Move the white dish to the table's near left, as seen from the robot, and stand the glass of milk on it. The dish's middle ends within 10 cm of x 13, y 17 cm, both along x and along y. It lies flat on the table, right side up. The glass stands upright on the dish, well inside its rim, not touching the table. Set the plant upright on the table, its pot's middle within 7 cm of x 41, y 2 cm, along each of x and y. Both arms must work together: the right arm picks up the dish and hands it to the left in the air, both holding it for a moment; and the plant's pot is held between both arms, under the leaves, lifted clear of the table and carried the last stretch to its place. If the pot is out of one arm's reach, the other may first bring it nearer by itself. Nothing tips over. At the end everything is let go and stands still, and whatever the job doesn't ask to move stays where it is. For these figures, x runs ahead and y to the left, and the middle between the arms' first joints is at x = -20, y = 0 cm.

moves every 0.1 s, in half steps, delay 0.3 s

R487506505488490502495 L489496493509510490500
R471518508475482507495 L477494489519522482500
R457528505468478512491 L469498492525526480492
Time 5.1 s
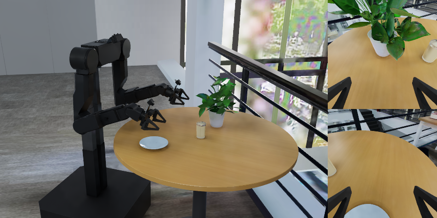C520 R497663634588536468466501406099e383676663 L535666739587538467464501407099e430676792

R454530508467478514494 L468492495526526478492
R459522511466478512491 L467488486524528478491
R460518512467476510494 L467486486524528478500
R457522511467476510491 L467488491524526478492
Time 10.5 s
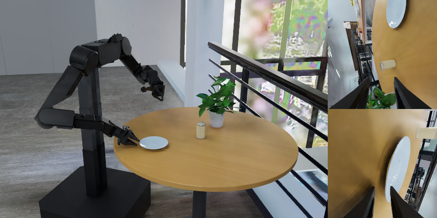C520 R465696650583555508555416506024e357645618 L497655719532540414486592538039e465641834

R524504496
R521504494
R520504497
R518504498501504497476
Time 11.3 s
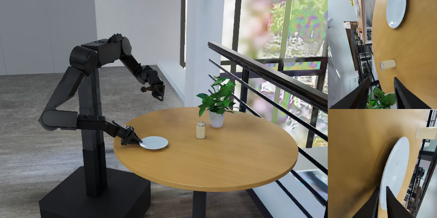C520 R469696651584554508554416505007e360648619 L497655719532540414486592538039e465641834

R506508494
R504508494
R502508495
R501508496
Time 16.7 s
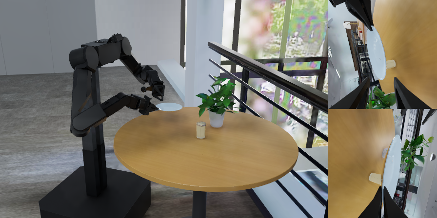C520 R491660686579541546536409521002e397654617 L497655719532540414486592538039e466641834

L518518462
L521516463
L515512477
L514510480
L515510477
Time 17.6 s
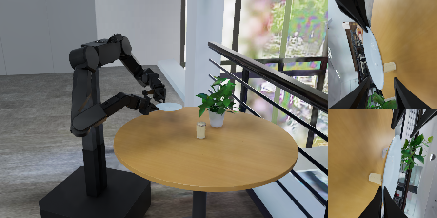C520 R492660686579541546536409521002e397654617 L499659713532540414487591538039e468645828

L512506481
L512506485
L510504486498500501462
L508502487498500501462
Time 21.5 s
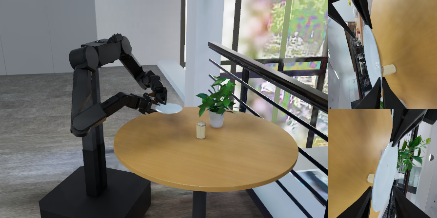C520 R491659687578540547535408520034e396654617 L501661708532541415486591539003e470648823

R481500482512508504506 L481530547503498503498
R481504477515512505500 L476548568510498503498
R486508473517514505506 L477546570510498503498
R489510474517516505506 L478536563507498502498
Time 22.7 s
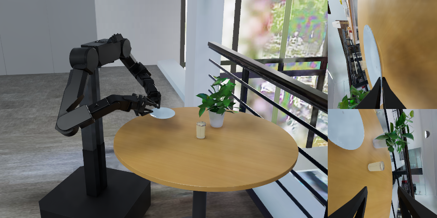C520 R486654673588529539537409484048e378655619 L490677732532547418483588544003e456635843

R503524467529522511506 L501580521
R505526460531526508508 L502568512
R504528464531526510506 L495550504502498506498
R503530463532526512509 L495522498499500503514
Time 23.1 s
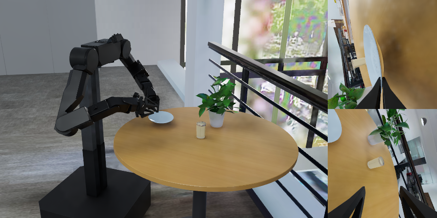C520 R488654668591525533537414464056e375658624 L489687740533550420483587547003e452633846

R505526462531524510506 L496520499
R503528463531526510508 L496516499501498504509
R503530463531526510506 L494514500
R503528467533524509509 L494512500501500502510
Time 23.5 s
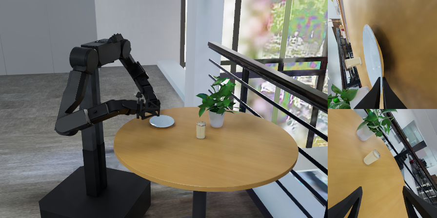C520 R490655661595522523532426441065e372662632 L490693741533550420482586547009e452635845

R502528463531524510506 L494512500501500502511
R502528463531526510509 L496512501503500501507
R502530465531524510506 L496508501
R503530467533524509508 L498504501
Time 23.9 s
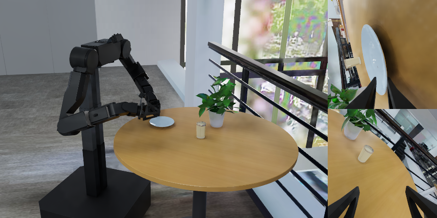C520 R492656654597521512522442421074e372667639 L490694741533550420482586547020e451636845

R502528465533524509506
R505524466532524507508
R507522466531524508506
R503520478519514506500
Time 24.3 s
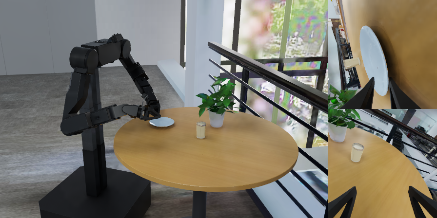C520 R494657647597524501510462408083e373670647 L489695741533551420482586547024e451636845

R506512481516512503506
R504512477518516504506
R507510478520516503500
R507508489511508502500
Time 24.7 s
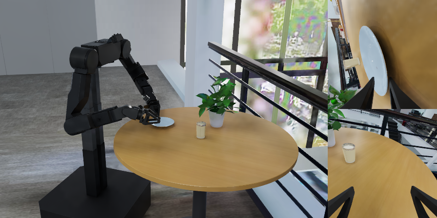C520 R494660642596528493499479402090e375673654 L489695741533551420482586548024e451636845

R503510486510508503506
R503512484512510504506
R505512483517510505500
R507510485516510503500
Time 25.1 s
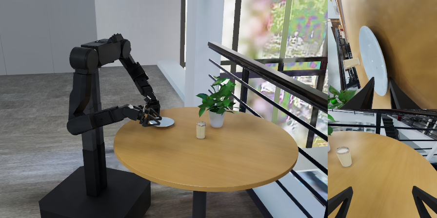C520 R495660639595529488491489401095e378674657 L489695741533551420482586548024e451636845

R505508485511510502500
R502510495508504504500
R502508499
R501508496
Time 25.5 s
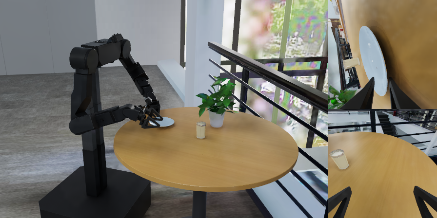C520 R496661636593532485484498401099e380675659 L489695741533551420482586548024e451636845

R501508496
R501510496
R501506497
hold
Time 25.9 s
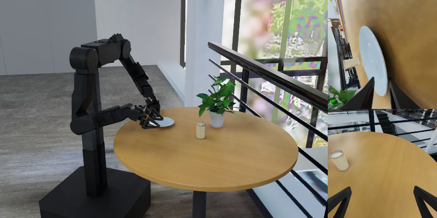C520 R496661636593533485484500401099e381675660 L489695741533551420482586548024e451636845

hold
hold
hold
L492498520
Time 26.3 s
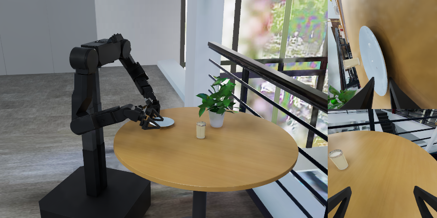C520 R496662636593534485483501401099e381675660 L489695741533551420482586548024e451636845

L483498542
L480472552501498504500
L492440554503498503500
L519414510494492506500
L529420475486486516500
L542434451483482517500
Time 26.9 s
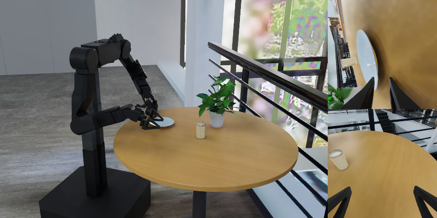C520 R496662636593534485483501401099e381675660 L485695747532552421478585547024e450632848

L554438438479478518500
L552442432477478519500
L551444437477478519500
L553446440480476520500
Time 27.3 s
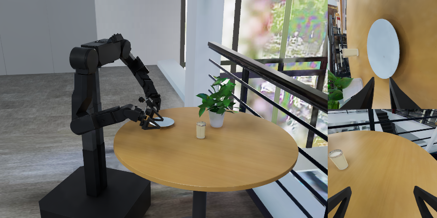C520 R496662636593534485483501401099e381675660 L491685745534554423460583539024e452628849

L555450442480476520500
L555454442480476520500
L560464448482474521500
L561474452483474523509
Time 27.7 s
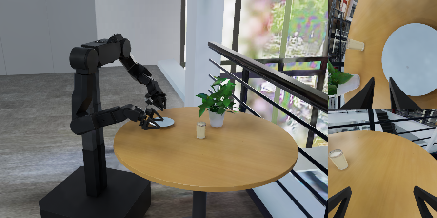C520 R496662636593534485483501401099e381675660 L500678734538551423439577521024e454639841

L561478452481474524509
L559484453484474525512
L559488453484474525507
L561490452482474526513
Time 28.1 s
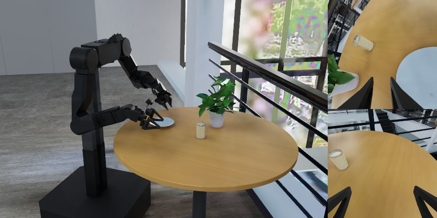C520 R496662636593534485483501401099e381675660 L509673723542549424424566500029e458650830

L559496453482472526510
L559502453484472525516
L555504452482474528511
L559506453482474528517
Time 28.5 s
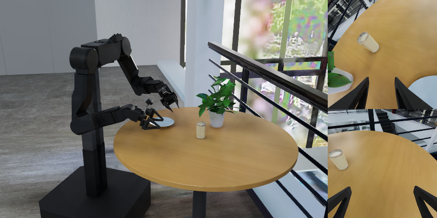C520 R496662636593534485483501401099e381675660 L518671713546549426415549480044e461659816

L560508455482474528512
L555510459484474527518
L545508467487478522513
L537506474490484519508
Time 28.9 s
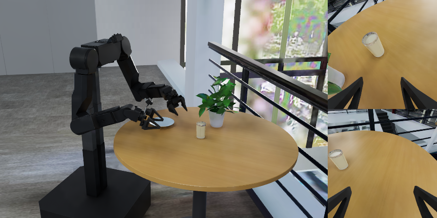C520 R496662636593534485483501401099e381675660 L528673703549550429413529460064e462665801

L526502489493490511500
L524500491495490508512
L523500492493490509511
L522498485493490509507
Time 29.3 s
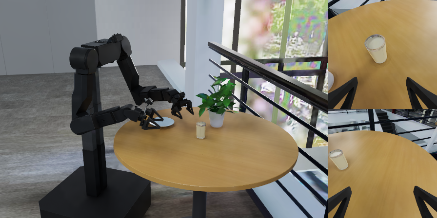C520 R496662636593534485483501401099e381675660 L535675695551552431416513448079e464668789

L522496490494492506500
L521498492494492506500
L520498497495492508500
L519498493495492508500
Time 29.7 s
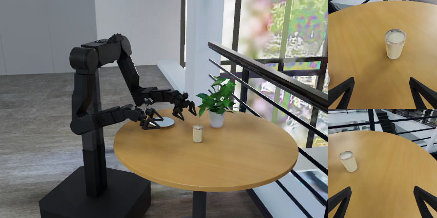C520 R496662636593534485483501401099e381675660 L537676693551553432418507443089e464669784

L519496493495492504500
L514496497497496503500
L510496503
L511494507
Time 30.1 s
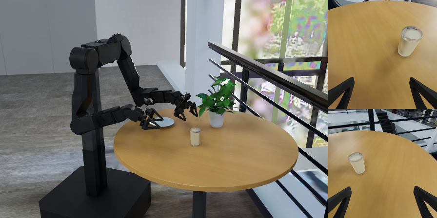C520 R496662636593534485483501401099e381675660 L540677691552553433420502440090e465669781

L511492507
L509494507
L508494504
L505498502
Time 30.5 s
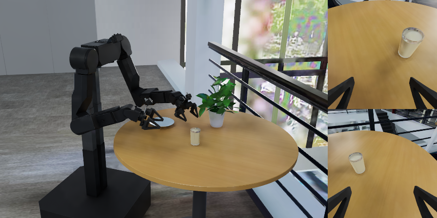C520 R496662636593534485483501401099e381675660 L540677690552554433421501439090e465669780

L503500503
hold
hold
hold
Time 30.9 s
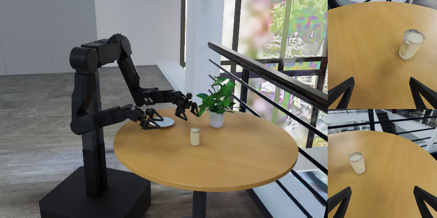C520 R496662636593534485483501401099e381675660 L541676690552553433421500439090e466669779

hold
L494504472500504500500
L490508442500508500500
L487508435500508500500
L476508422500512500500
L478512423500512500500
L482512432500510500500
L480510428502512499500
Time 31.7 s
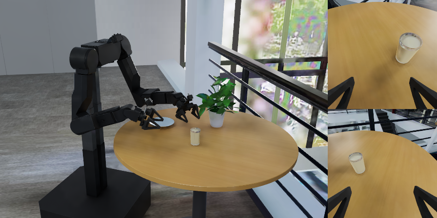C520 R496662636593534485483501401099e381675660 L541677683550553432420500441090e468668775

L479514425502512499500
L481512430503510501500
L494522436501508502500
L509530448e533476469
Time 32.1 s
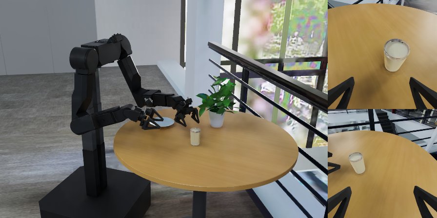C520 R496662636593534485483501401099e381675660 L539679672546553429416500446090e470666767

L514538457e537472472
L508532463
L505528468
L499522468
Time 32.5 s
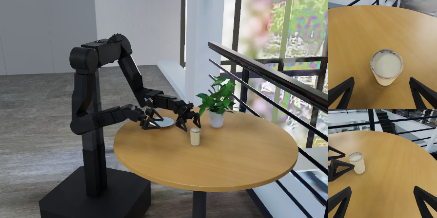C520 R496662636593534485483501401099e381675660 L540682661544552427414500448090e475663760

L497516469
L496510478
L495510481e516486492
L494508479e518484491
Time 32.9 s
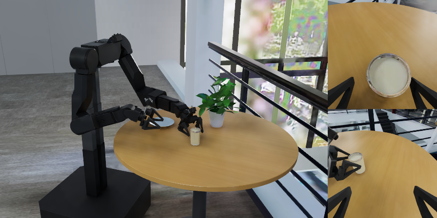C520 R496662636593534485483501401099e381675660 L543686657543553427414499448090e479660756

L498510482503504497500
L503512490
L499512492
L494508489
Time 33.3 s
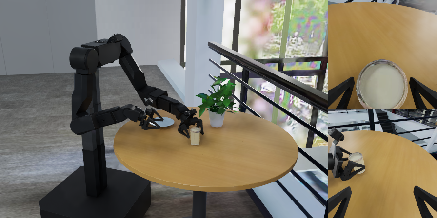C520 R496662636593534485483501401099e381675660 L543687653543552426414499449090e481657754

L493500486502502499460
L491498486502502499460e509492495
L488496485499504498468e507494495
L492498490501504497489
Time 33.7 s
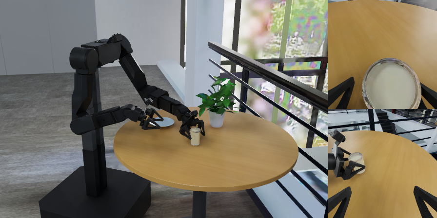C520 R496662636593534485483501401099e381675660 L545689654544553427415500448083e482656754

L497500497501502497493
L497500497502500499493
L497500499502500499493
hold
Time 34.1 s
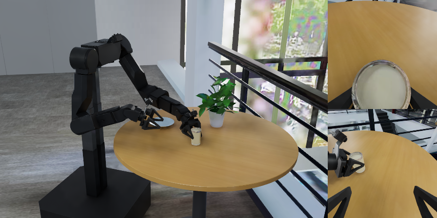C520 R496662636593534485483501401099e381675660 L544689652543553427414500449052e483655753

L497500497
L497500497
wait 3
L497470499
L497440499
L490424512495502498490
L484418527490502495490
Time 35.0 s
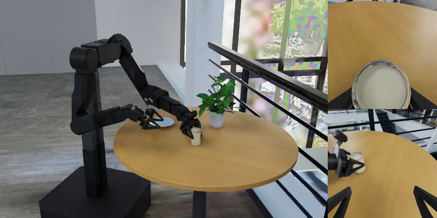C520 R496662636593534485483501401099e381675660 L544689652543554428414500449052e483655753

L478440551490500495490
L475470573492498496490
L472482574495500498490e477526578
L470476570495500498490e479522576
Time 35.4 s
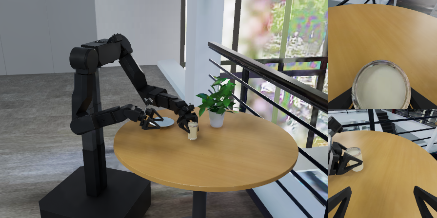C520 R496662636593534485483501401099e381675660 L539679653541556428413501451052e481657757

L471468568495502493490
L461468563492504495490
L458476566492502496490
L462480571495500498490
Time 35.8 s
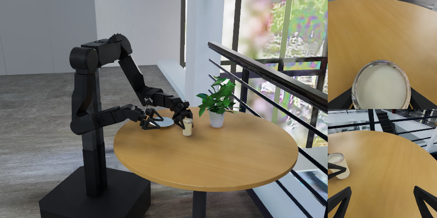C520 R496662636593534485483501401099e381675660 L533680667541557428413500451052e476663770

L466474572494500496490
L468470569494502496490
L468470571494502496490
L466474572496500495490
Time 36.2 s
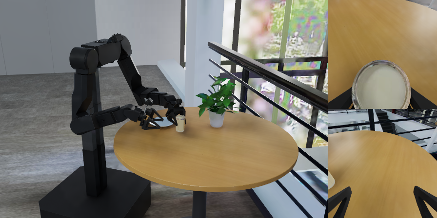C520 R496662636593534485483501401099e381675660 L523680679539556427412499453052e469667782

L465476572494500496490
L462478571495502498490
L465476572
L466476572496502495490
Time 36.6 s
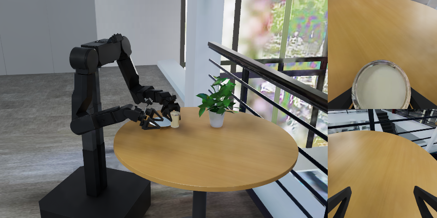C520 R496662636593534485483501401099e381675660 L515679691538555426411500454052e462667795

L463474569496502495490
L462478571
L463478569
L469478560496502495490
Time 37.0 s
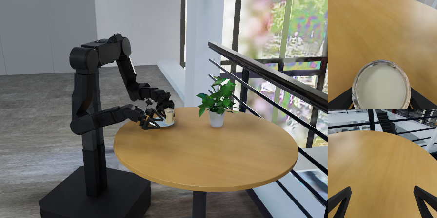C520 R496662636593534485483501401099e381675660 L507679703536555425410499456052e454666808

L476480551496502495490
L482482543e470480541
L489480528
L495488517
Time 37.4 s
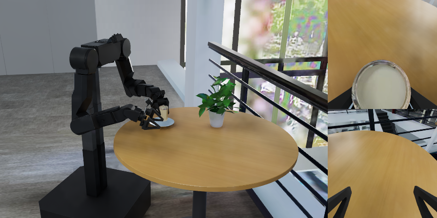C520 R496662636593534485483501401099e381675660 L499679715536555425410499456052e447662819

L498496513
L504502516
L504510518
L506512517
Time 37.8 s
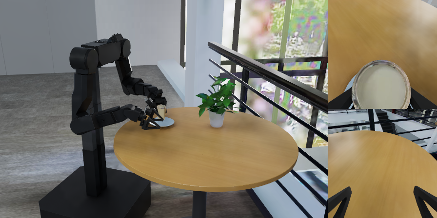C520 R496662636593534485483501401099e381675660 L496679718536554424410499457052e443660824

L507514519
L506516517
L506512517
L507506514
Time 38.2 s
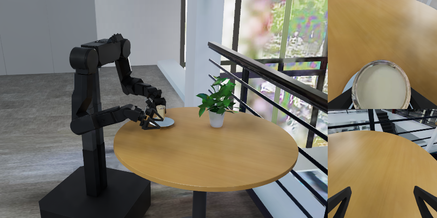C520 R496662636593534485483501401099e381675660 L495680719536553423410499457052e442660824

L507500512
L509498512
L509498512
L508498510
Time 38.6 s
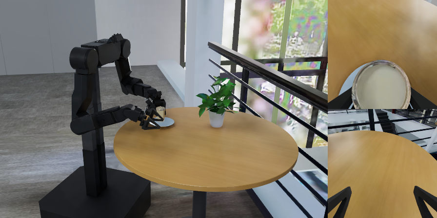C520 R496662636593534485483501401099e381675660 L495682720536553423410499457052e441660825

L504498505
hold
hold
hold
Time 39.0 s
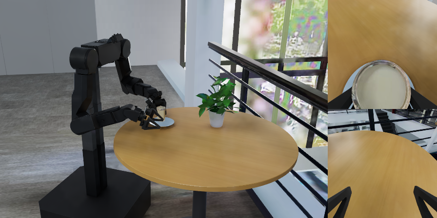C520 R496662636593534485483501401099e381675660 L496682721537553424410500457052e441659826

hold
L500508500
L500516500
L501524502
L498526501
L497522497
L494522496
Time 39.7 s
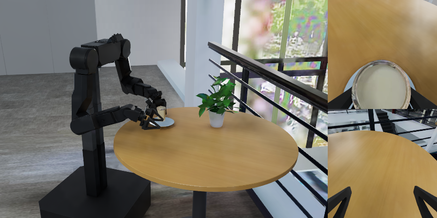C520 R496662636593534485483501401099e381675660 L496683721537552423410501457052e441659826

L494520496
L494518494
L494516494
L491510493499502503540
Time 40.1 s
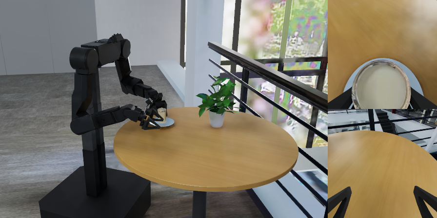C520 R496662636593534485483501401099e381675660 L497686722538553424410501456052e440659826

L491506493499502503540
L491506493501502502539
L491506493501502502519
L491506493501502502507
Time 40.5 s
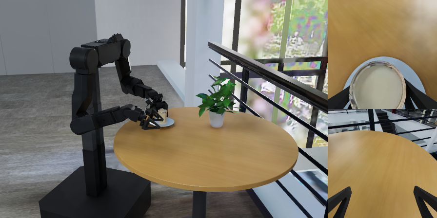C520 R496662636593534485483501401099e381675660 L498687722538552424410501456071e440659826

L494506494
L496504495
hold
hold
